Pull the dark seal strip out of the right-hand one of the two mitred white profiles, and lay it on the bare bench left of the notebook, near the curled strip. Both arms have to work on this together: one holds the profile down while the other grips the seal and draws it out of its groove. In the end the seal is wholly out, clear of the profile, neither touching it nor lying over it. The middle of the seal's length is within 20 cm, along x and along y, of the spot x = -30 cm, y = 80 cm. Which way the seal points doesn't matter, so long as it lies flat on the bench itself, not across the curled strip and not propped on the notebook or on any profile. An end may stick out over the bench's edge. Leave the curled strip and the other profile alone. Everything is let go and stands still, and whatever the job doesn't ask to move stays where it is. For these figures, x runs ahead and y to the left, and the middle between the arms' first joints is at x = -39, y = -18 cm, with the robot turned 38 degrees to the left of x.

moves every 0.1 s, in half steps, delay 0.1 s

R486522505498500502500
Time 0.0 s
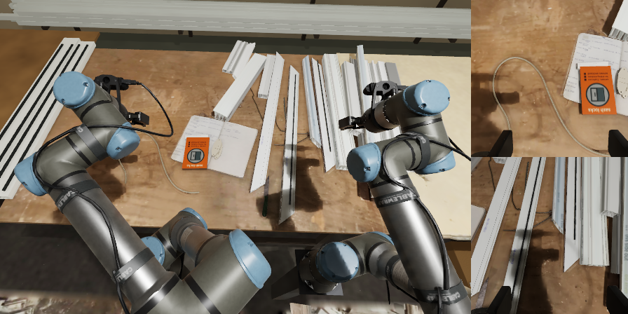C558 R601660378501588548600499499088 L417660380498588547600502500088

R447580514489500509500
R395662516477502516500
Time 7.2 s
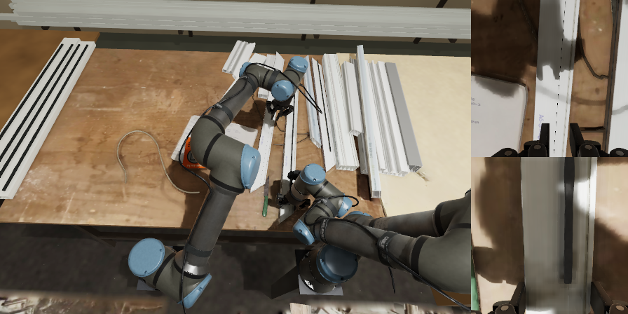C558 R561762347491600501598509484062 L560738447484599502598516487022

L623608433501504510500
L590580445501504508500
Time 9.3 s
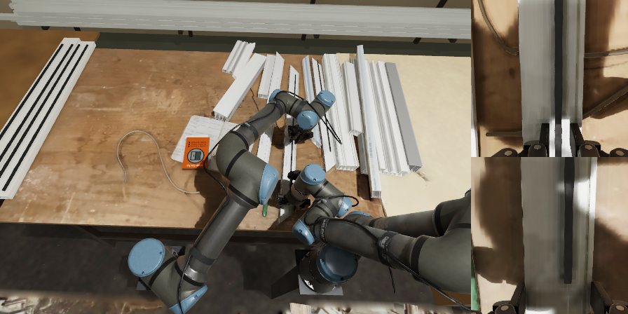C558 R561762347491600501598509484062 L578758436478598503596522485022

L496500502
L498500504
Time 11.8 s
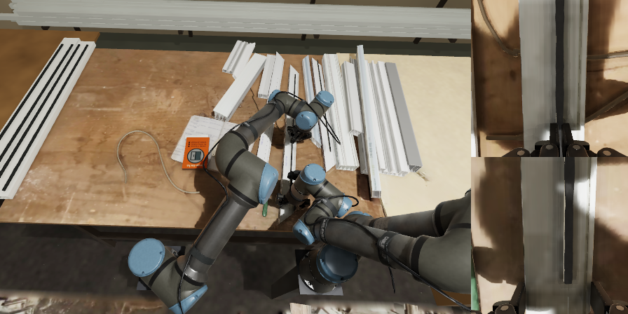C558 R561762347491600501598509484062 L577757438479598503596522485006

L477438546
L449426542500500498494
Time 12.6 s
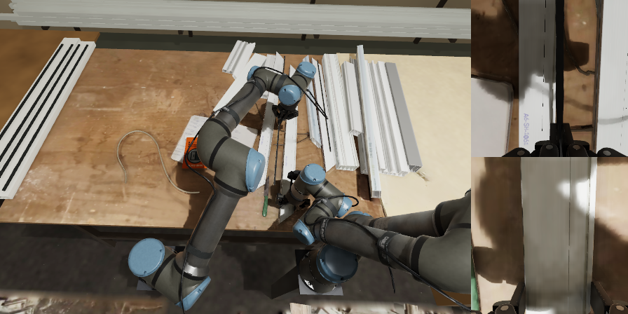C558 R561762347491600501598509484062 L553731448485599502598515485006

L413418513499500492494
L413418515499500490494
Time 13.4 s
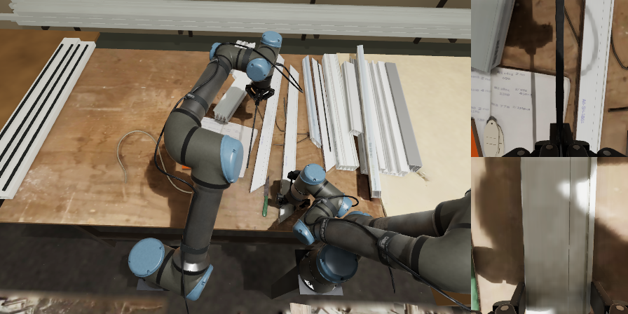C558 R561762347491600501598509484062 L527707453494600501599506484006

L492490501
L500494498
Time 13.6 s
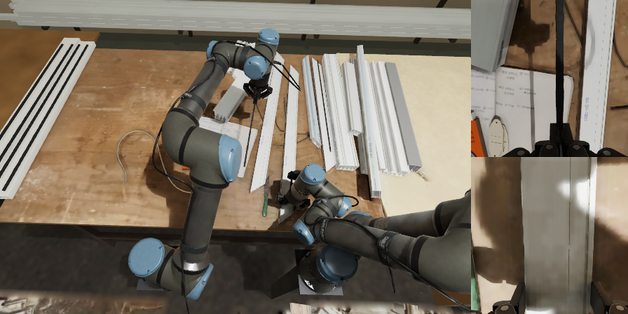C558 R561762347491600501598509484062 L526706453494600501599506484006

L502496498
L502496498
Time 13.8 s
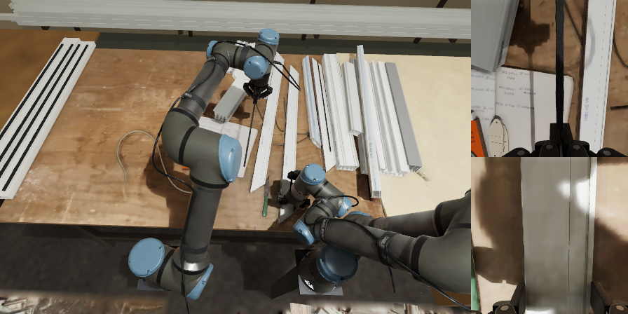C558 R561762347491600501598509484062 L526706453494600501599506484006

hold
hold
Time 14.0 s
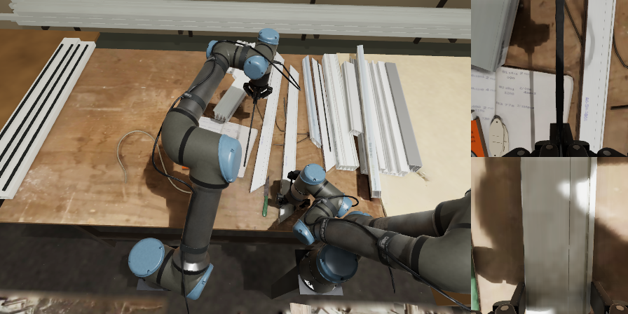C558 R561762347491600501598509484062 L526706453494600501599506484006

L488502507500500498494
L448516530
L388534559
L324552583498498498494
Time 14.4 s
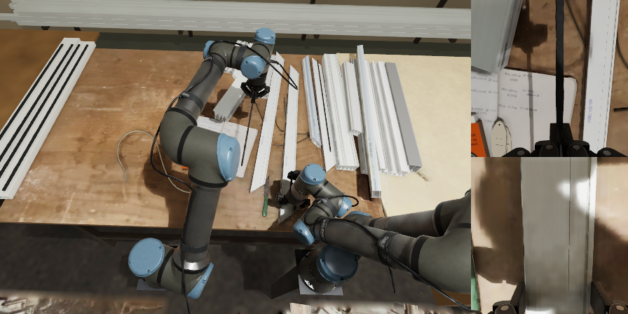C558 R561762347491600501598509484062 L518708458495600501599505484006

L266568594
L216580594498500496494
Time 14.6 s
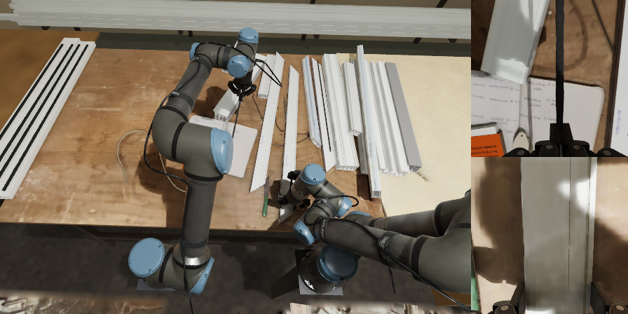C558 R561762347491600501598509484062 L498713466496600501599504485006

L304560555
L281564543
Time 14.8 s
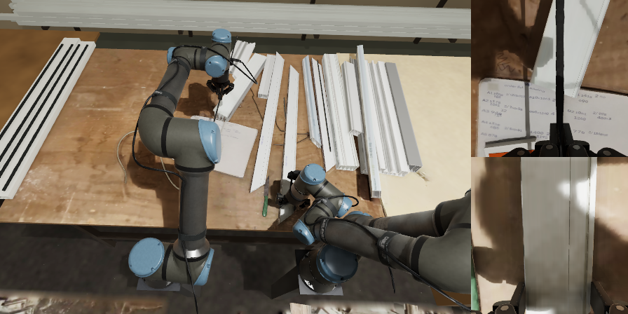C558 R561762347491600501598509484062 L473720473497600500599503484006

L231578526
L259568522
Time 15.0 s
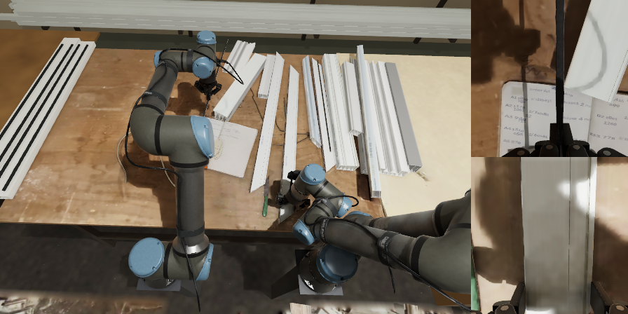C558 R561762347491600501598509484062 L453726476497600500599503484006

L253570495498500498494
L221578469
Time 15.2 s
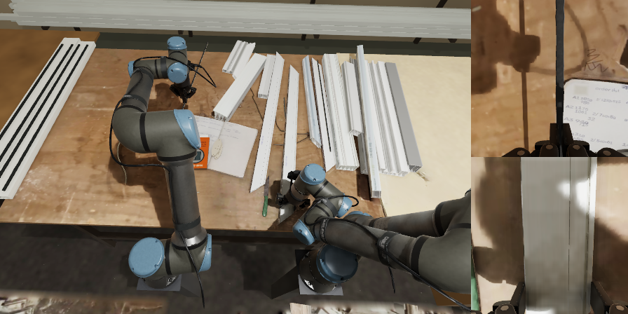C558 R561762347491600501598509484062 L436730477497600500599503484006

L251570469
L263568446500500498494
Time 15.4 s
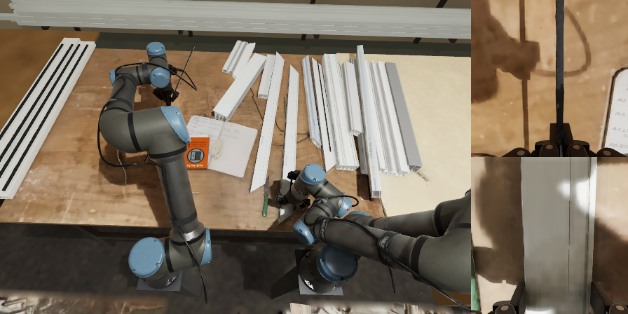C558 R561762347491600501598509484062 L404739472498600500599502484006

L251572418
L278566422
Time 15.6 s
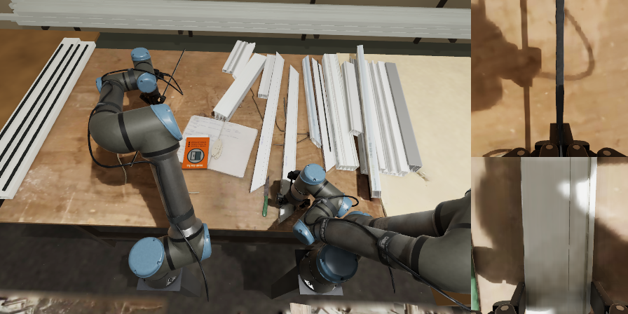C558 R561762347491600501598509484062 L384744467498600500599502484006

L307560410500500498494
L308560394
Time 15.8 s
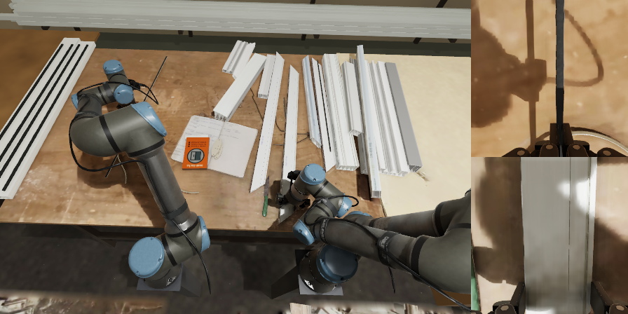C558 R561762347491600501598509484062 L370748461498600500599501484006

L332552404
L367544410
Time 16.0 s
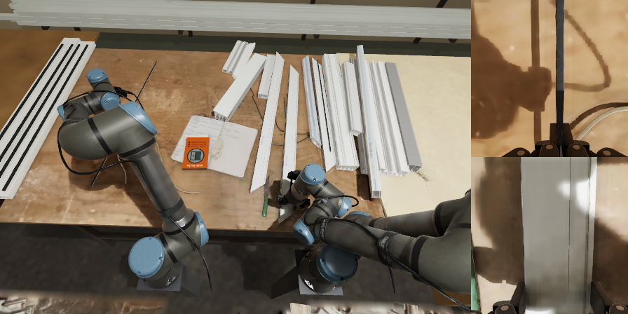C558 R561762347491600501598509484062 L349754449499600500599501484006

L383542411
L365548392500500498494
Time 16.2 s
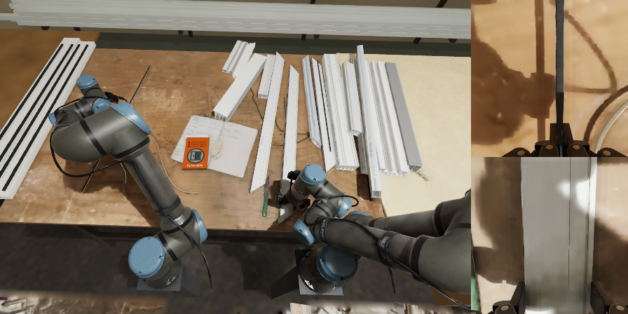C558 R561762347491600501598509484062 L339758442499600500599501484006

L421530432
L468516470
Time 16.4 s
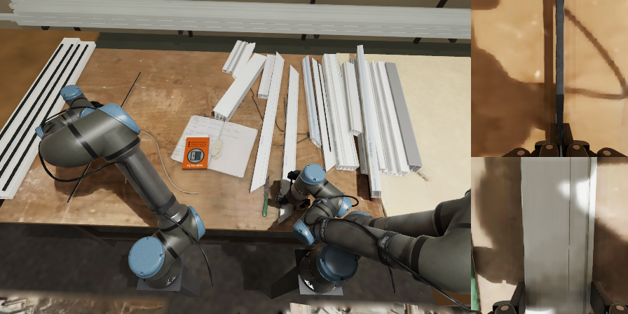C558 R561762347491600501598509484062 L330760434500600500599500484006

L493506492
L500506498
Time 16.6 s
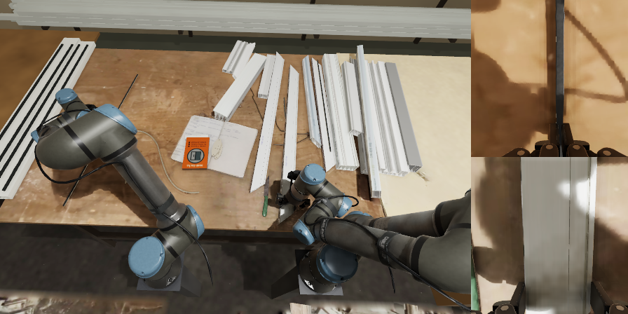C558 R561762347491600501598509484062 L329761433500600500599500484006

L500504498
hold
L500504498
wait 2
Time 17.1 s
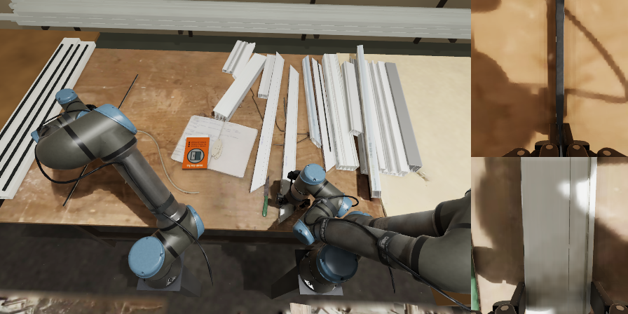C558 R561762347491600501598509484062 L329761433500600500599500484006

L500504500
L500504500
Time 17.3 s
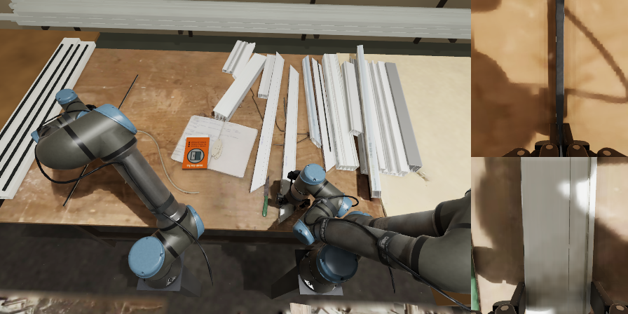C558 R561762347491600501598509484062 L329761433500600500599500484006

L500506500
L500506500
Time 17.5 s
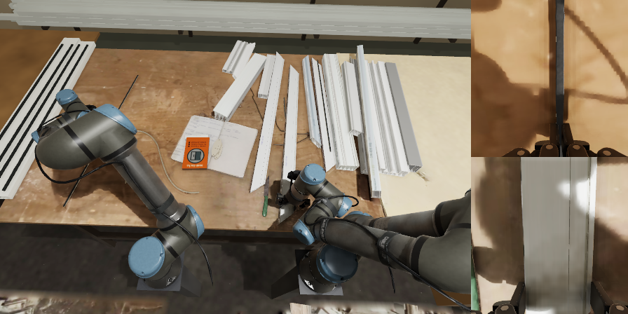C558 R561762347491600501598509484062 L329762433500600500599500484006

L500506500
L500504500
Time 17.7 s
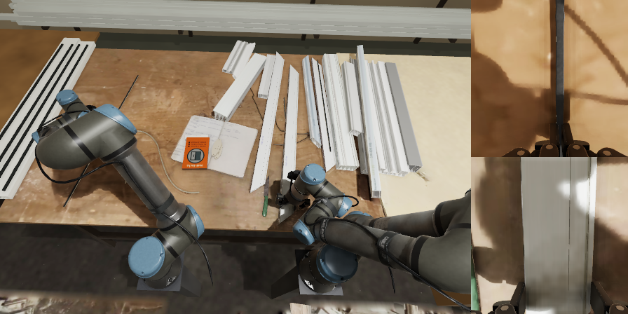C558 R561762347491600501598509484062 L329762433500600500599500484006

L500504500
L500506500
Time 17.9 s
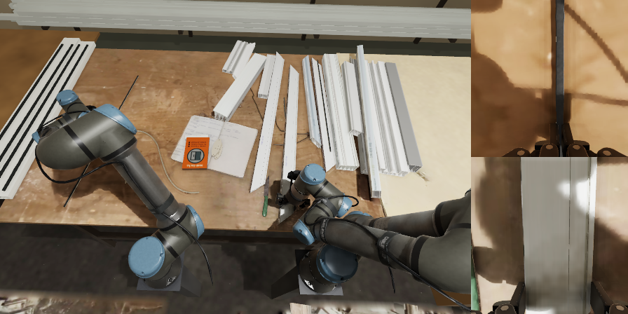C558 R561762347491600501598509484062 L329763433500600500599500484006

L500506500
L500506500
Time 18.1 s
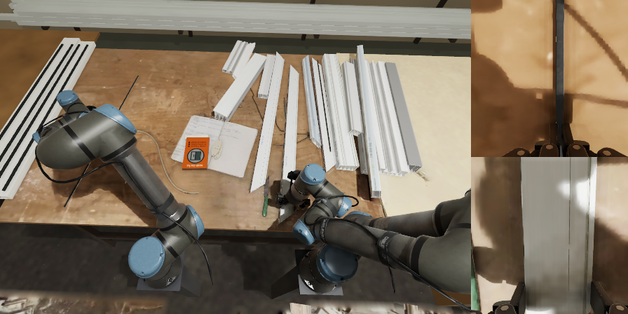C558 R561762347491600501598509484062 L329763433500600500599500484006

L500500500
hold
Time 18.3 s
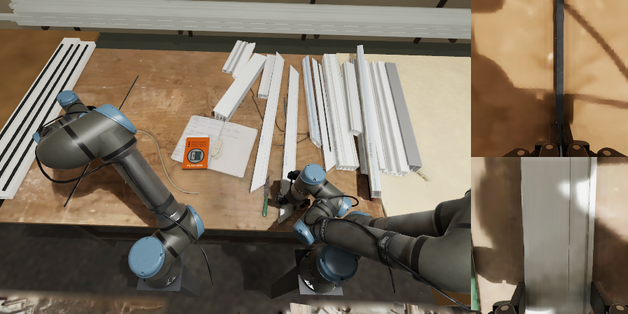C558 R561762347491600501598509484062 L329763433500600500599500484006

L502498500
L500496500
L500494500
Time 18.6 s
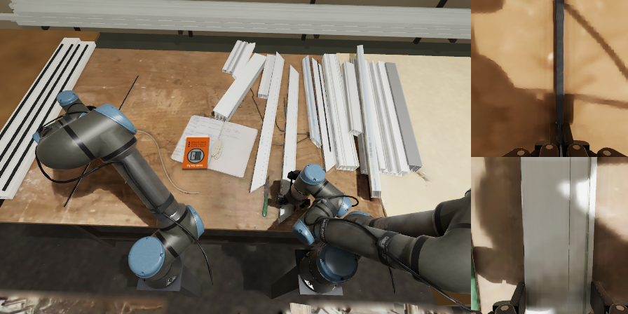C558 R561762347491600501598509484062 L329763433500600500599500484006

L500494500
L498496502
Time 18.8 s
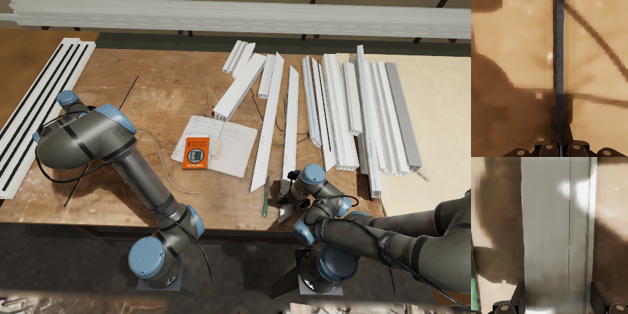C558 R561762347491600501598509484062 L329763433500600500599500484006

L498496502
R500500500500500500526 L498494502500500500540
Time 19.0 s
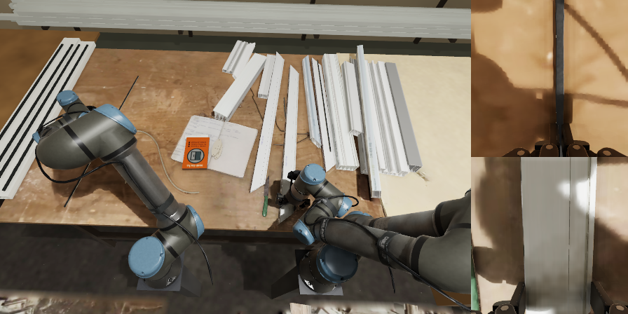C558 R561762347491600501598509484062 L329763433500600500599500484006

R500500500500500500526 L500496500500500500540
R500498500500500500526 L500494500500500500540
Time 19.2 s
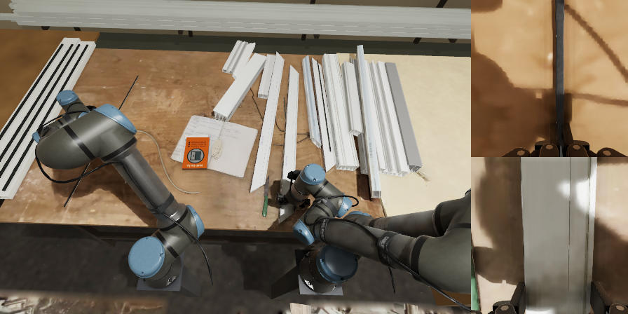C558 R561762347491600501598509484065 L329763433500600500599500484020

R500496500500500500522 L500492500500500500540
R500478500500500500509 L500476500500500500540
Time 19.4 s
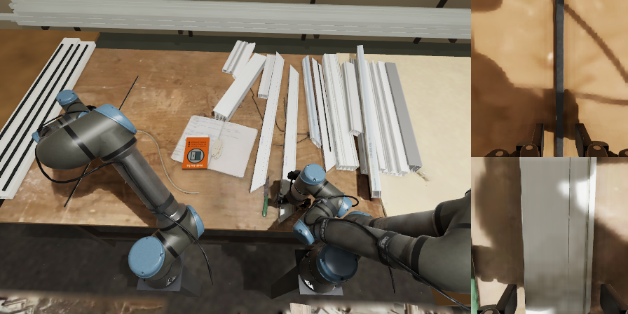C558 R561762347492600501598508484088 L329762433500600500599500484047

R498462502 L500462500500500500540
R498426502 L498426502502500502528
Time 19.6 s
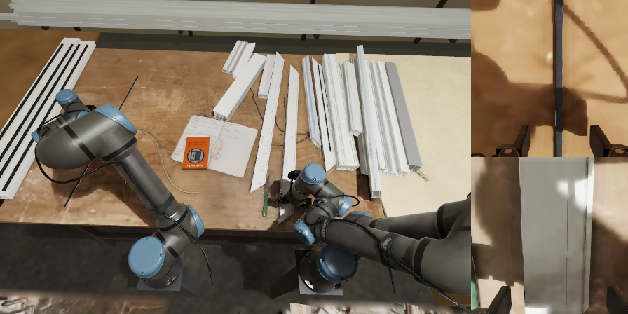C558 R561759347492600501598508484088 L329760433500600500599500484073

R498406502 L498404502502500502515
R498382502 L498380502
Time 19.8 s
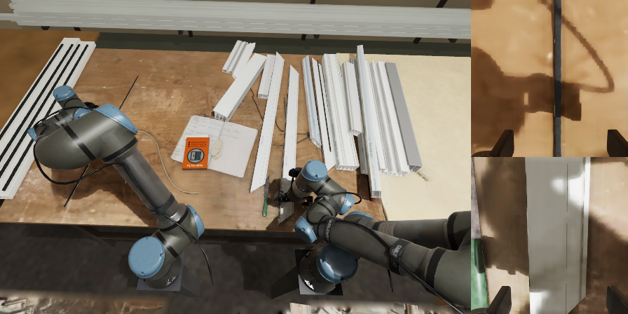C558 R561751347492600501598508484088 L329752433500600500599500484087

R498378502 L500376500
R498386502 L500384500
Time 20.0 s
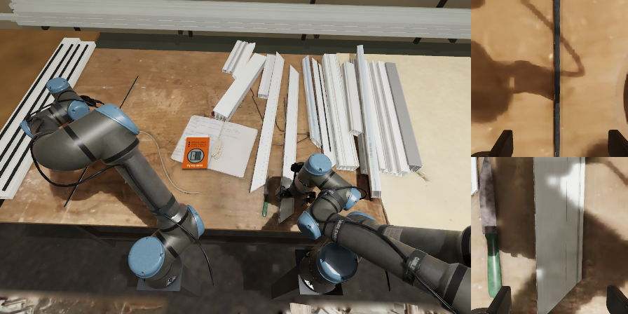C558 R561740347492600501598508484088 L329741433500600500599500484088

R498398502 L500398500
R498430500 L498428500
